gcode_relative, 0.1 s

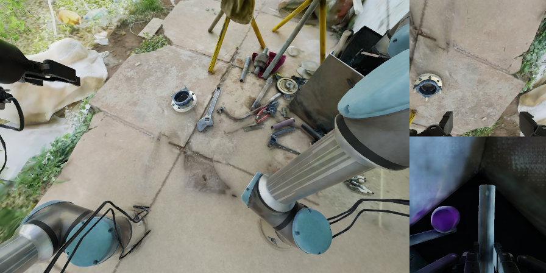R 516 -618 207, -2 -2 -100, 10 99 -2, 22. L 375 359 407, 45 -1 -89, 2 100 0, 88. Camera 64 11 736, 41 -4 -91, -4 -100 2

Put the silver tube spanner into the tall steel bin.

T1 G91 G1 X-0.2 Y-0.9 Z-5.3 A0.0 B0.0 C0.0 S0.0
